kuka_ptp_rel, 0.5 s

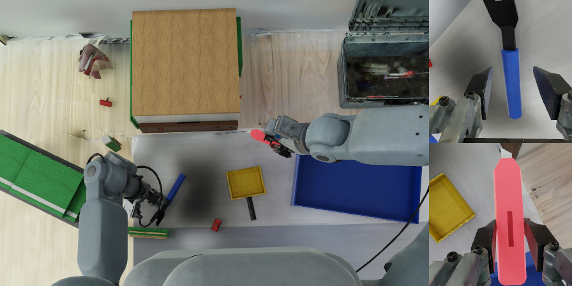R joints 20 46 -108 106 73 -24 11, 349 -143 155, 17 25 -95, 91 -42 5, 29. L joints 79 -80 -34 -92 -126 -47 -82, 206 183 45, -13 -36 -93, 57 74 -36, 42. Camera 133 31 1330, 18 -1 -98, -3 -100 0

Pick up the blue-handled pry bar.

R: PTP_REL {A1 6.03, A2 -5.94, A3 -5.07, A4 -1.26, A5 -4.44, A6 1.73, A7 -6.94}
R: GRIP(0.0)
L: PTP_REL {A1 -1.95, A2 -5.34, A3 -4.82, A4 4.57, A5 3.06, A6 0.82, A7 0.33}
L: GRIP(41.6)
